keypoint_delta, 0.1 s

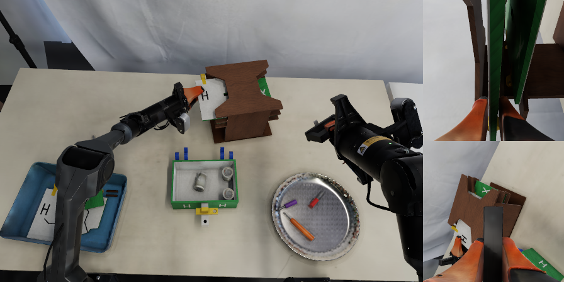R 247 480 278, -4 70 71, 44 65 -62, 14. L -20 733 552, 83 -1 55, -1 100 3, 6. Camera 878, 2 89 46, 100 -2 0

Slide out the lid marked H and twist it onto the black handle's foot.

R500500500506509491494491508 L490496498500496499500508499
